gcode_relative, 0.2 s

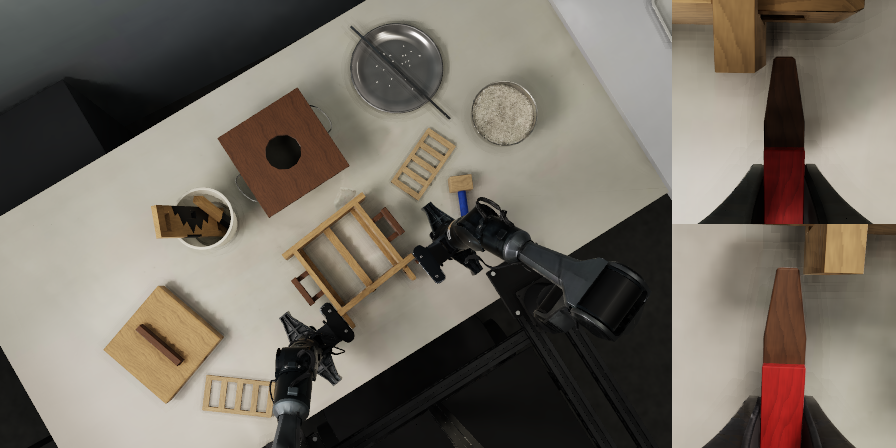R 208 -182 43, 2 12 -99, 99 11 3, 16. L 170 137 40, 1 -14 -99, -99 -14 1, 16. Camera 247 52 1331, 8 -5 -100, -52 -86 0

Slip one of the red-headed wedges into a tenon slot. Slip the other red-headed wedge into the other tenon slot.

T1 G91 G1 X3.6 Y5.0 Z0.1 A0.0 B0.0 C0.0 S0.0
T2 G91 G1 X0.2 Y-0.1 Z-0.4 A0.0 B0.0 C0.0 S0.0
